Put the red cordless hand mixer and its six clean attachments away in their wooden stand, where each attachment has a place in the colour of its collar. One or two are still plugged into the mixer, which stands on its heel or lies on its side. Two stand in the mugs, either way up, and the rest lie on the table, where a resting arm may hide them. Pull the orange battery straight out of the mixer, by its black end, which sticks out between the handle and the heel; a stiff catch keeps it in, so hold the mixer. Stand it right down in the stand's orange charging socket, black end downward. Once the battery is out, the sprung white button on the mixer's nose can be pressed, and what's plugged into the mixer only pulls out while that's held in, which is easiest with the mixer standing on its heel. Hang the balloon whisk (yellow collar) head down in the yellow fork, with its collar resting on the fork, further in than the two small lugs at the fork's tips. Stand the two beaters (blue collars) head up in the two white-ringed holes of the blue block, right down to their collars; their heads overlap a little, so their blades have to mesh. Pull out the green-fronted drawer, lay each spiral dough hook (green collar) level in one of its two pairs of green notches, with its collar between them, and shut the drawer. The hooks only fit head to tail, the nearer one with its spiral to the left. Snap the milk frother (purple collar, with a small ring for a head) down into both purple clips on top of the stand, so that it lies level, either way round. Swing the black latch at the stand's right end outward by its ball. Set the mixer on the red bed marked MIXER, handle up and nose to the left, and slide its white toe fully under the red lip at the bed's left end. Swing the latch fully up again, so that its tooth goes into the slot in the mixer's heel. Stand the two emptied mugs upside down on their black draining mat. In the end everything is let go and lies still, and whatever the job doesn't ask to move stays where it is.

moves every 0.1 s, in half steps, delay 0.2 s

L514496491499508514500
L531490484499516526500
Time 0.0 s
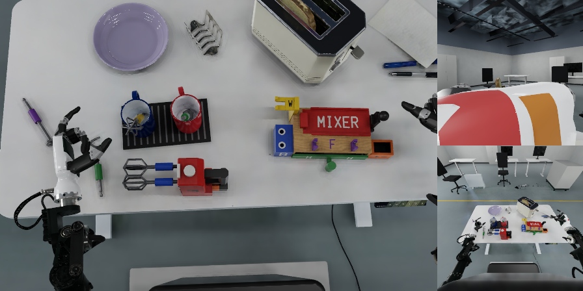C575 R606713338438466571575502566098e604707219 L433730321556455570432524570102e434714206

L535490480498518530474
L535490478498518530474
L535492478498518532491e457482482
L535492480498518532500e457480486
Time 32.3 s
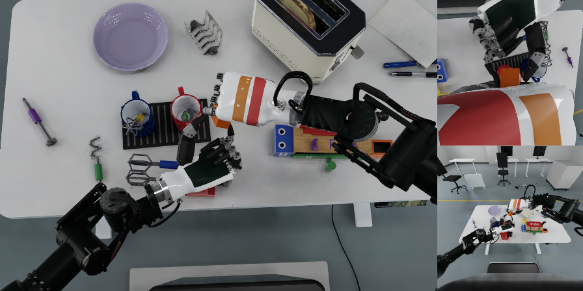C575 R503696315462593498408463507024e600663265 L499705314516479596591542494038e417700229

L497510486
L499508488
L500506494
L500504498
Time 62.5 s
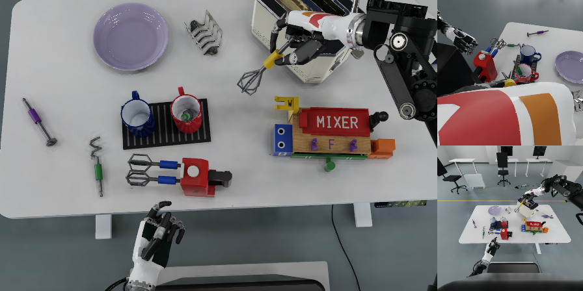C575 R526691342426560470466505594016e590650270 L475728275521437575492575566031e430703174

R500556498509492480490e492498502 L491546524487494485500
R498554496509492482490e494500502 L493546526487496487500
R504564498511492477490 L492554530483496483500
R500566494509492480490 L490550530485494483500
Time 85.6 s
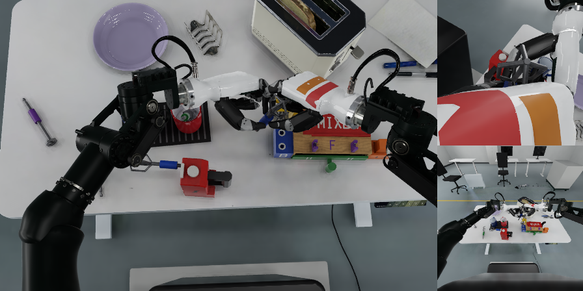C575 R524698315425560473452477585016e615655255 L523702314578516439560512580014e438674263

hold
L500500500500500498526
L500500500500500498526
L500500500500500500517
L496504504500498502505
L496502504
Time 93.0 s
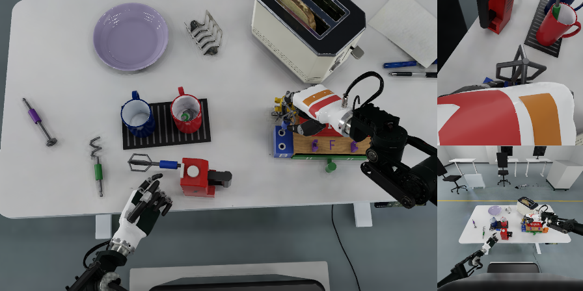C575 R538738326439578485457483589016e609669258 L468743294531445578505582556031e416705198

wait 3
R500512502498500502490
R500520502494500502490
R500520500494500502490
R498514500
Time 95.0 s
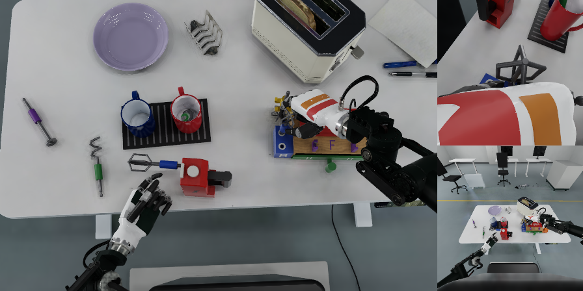C575 R539746326438576483457485589016e606673259 L467743294531445577505582557031e416705198

R498510500
R498512500
R500514500
R500514500
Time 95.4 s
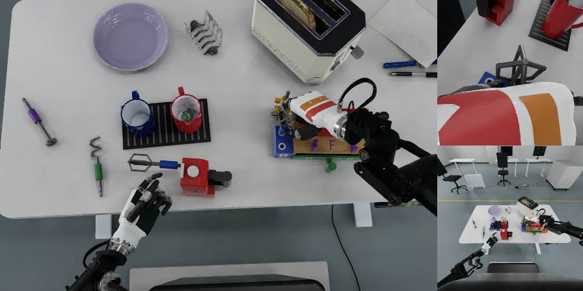C575 R539749326438576483457485589016e605675259 L467743294531445577505582557031e416705198

R500510500
hold
hold
hold
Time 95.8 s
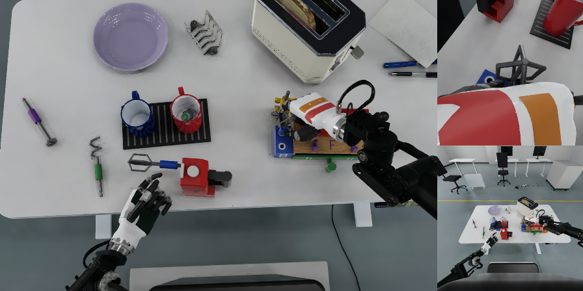C575 R539751326438576483457486589016e604676259 L467743294531445577505582557031e416705198

hold
R498500500500500500514
R498500500500500500514
R500500500500500500510
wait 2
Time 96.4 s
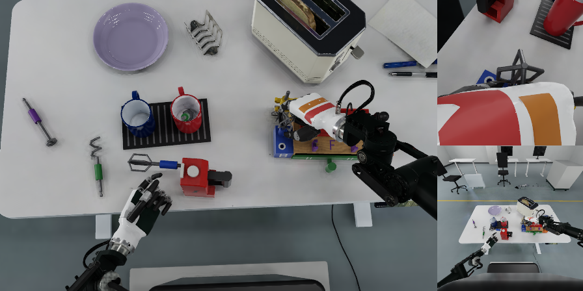C575 R539751326438576483457485589019e604676259 L467743294531445578505582557031e416705198

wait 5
R510486497500500500507
R518474493500500500507
R534470506500500500505
R541474516
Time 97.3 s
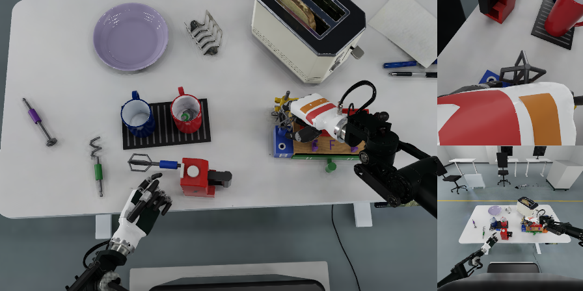C575 R540749325438576482457486589022e606675258 L467743294531445578505582557030e416705198

R545464514502500500500
R544454506504498500500
R517432479508490498500
R490416451510484497500
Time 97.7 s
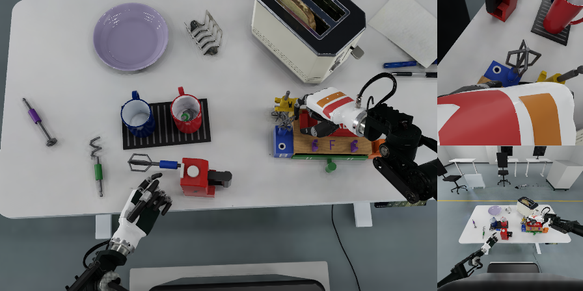C575 R549742327438576482456485588022e612669256 L467743294531445578505582557030e416705198

R455422442510480497475
R437436443510482497475
R430458454508486498500
R436476467506490498500
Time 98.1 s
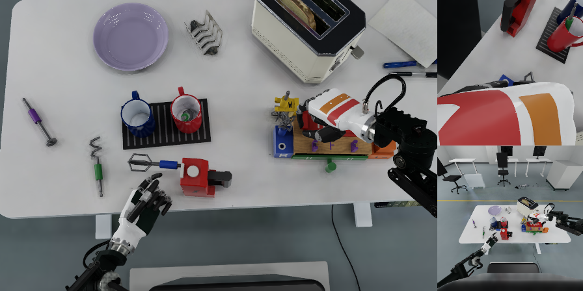C575 R544729318442579481446481582003e617662252 L467743294531445578505582557030e416705198

R434484469504490498500
R457490480504492500500e490514507
R457494484504494500500e488520509
R443500477502494498500
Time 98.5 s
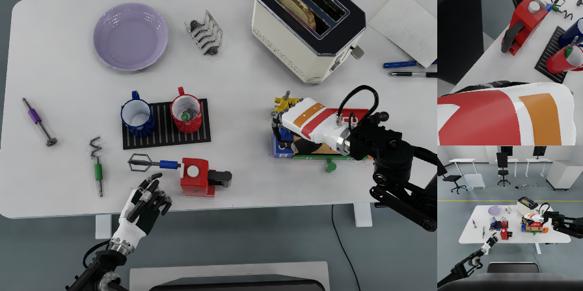C575 R531724311445581480440478577000e615661254 L467743294531445578505582557030e416705198

R427498470502490500500
R455498484
R455500484502496500500
R441502481504496498500
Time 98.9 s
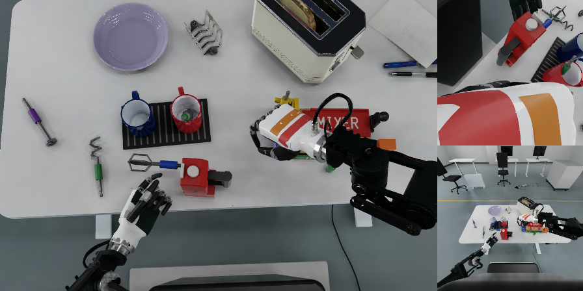C575 R520724307446582479437477574000e611665257 L467743294531445578505582557030e416705198

R427502474504492500500
R455500484
R455502486500496500500
R441504483502496498500
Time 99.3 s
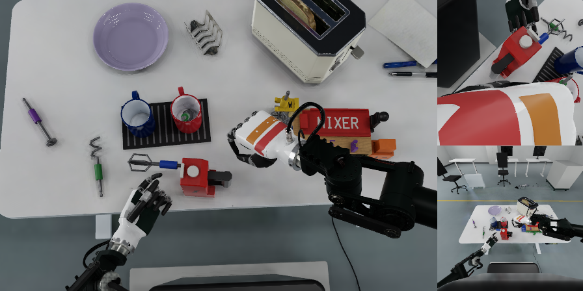C575 R509724303447582479434476571000e603668262 L467743294531445578505582557030e416705198

R433504479502492498500
R457502486
R466502490e474516507
R466504490502498500500e474518507
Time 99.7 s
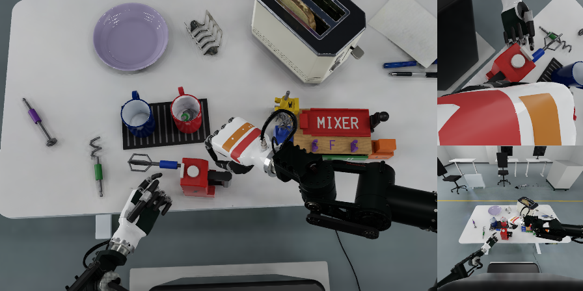C575 R499725300448583479432475569000e597670265 L467743294531445578505582557030e416705198

R465504488
R472504493502498500500
R478502493
R482502495
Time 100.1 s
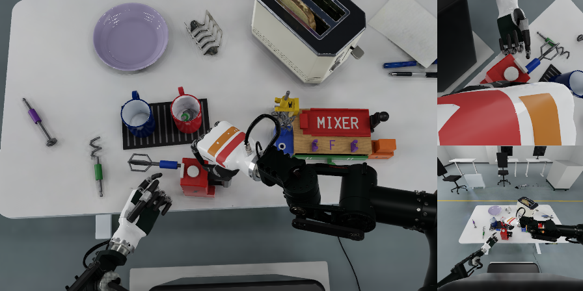C575 R492726298449583479431475568000e592673267 L467743294531445578505582557030e416705198

R484502495
R486500495500498498500
R486500497
R486502497
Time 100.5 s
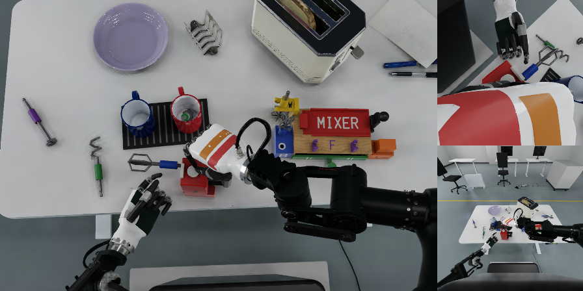C575 R489726297449583479431475568000e589674267 L467743294531445578505582557030e416705198

R492502498
R496500498
hold
hold
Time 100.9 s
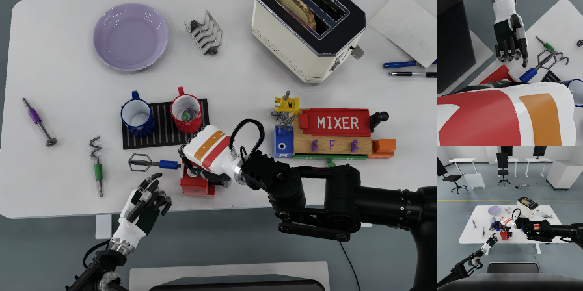C575 R487726297450584479430475567000e587674268 L467743294531445578505582557030e417705199

R498512500 L507494516
R498520502 L515492529500500502500
R500524500 L518486533
R500514500 L511490521
R498512500 L509492516
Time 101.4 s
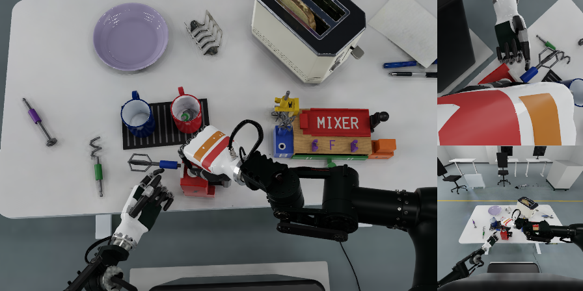C575 R487729297450584479430475567000e586675268 L469743297531446578504583556030e417705200

R498510500 L509494516
R500512498 L509492516
R500510498 L507492516500498502500
R498508498 L505494512
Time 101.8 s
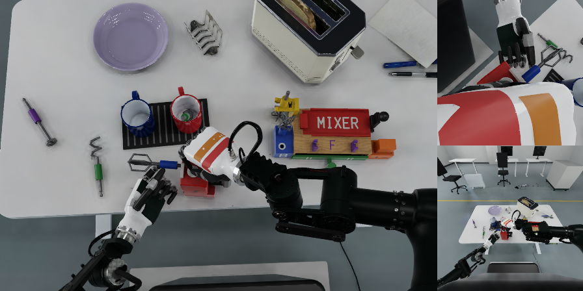C575 R486731297450584479430475567000e586676267 L471741300531446578504583556030e418706203

R498510500 L506492506
R500514498 L504496504
R500514498 L504496502
R500510498 L502496502502502498476
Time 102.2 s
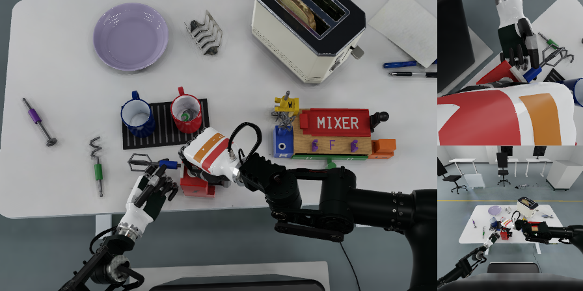C575 R486733297449584479430475567000e585677267 L471741302531446578502583556030e419707204

R504510498 L502496502502502498476
R506510498 L502498502500500500494
R506510498 L502498502500500500494
R506510498 L500498500500500500494
